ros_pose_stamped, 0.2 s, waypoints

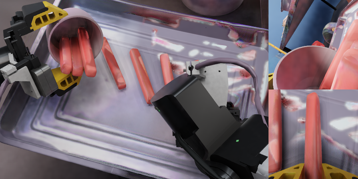R 275 -69 265, 66 0 -75, 3 -100 3, 17. L 354 144 362, 43 -90 -1, -48 -22 -85, 84. Camera -2 0 845, 48 7 -87, 3 -100 -6
right_pose: {position: {x: 0.2751, y: -0.0690, z: 0.2652}, orientation: {x: 0.934, y: 0.017, z: 0.356, w: 0.008}}
right_gripper: {position: 0.0173}
left_pose: {position: {x: 0.3538, y: 0.1438, z: 0.3622}, orientation: {x: 0.341, y: -0.623, z: 0.702, w: 0.036}}
left_gripper: {position: 0.0836}

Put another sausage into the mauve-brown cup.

right_pose: {position: {x: 0.2754, y: -0.0638, z: 0.2958}, orientation: {x: 0.934, y: 0.016, z: 0.356, w: 0.008}}
right_gripper: {position: 0.0137}
left_pose: {position: {x: 0.3538, y: 0.1436, z: 0.3630}, orientation: {x: 0.344, y: -0.622, z: 0.702, w: 0.034}}
left_gripper: {position: 0.0732}
